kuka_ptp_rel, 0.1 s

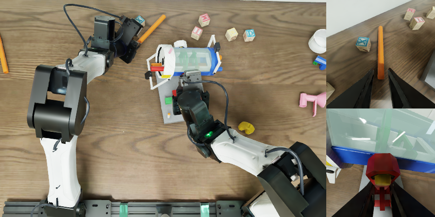R joints 37 93 34 26 25 15, 367 -59 100, 86 13 -49, 16 -99 2, 27. L joints -9 131 82 5 22 20, 552 102 33, 60 -47 -64, -62 -78 -1, 31. Camera 40 33 856, 32 -3 -95, 0 -100 4

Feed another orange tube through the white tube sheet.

R: GRIP(0.0)
L: PTP_REL {A1 -0.20, A2 0.99, A3 0.89, A4 0.16, A5 -0.15, A6 -0.15}
L: GRIP(32.5)
